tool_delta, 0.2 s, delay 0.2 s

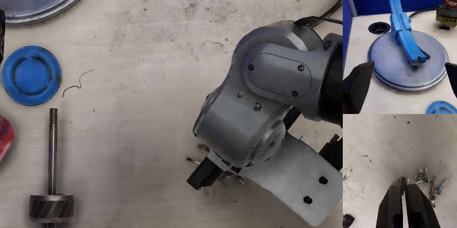R 52 665 -4, 15 98 -14, -65 -1 -76, 3. L -220 602 124, 26 31 91, 96 -2 -26, 82. Camera 694, -4 100 5, 100 4 0

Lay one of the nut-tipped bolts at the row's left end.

R500499498501500500497 L500500500
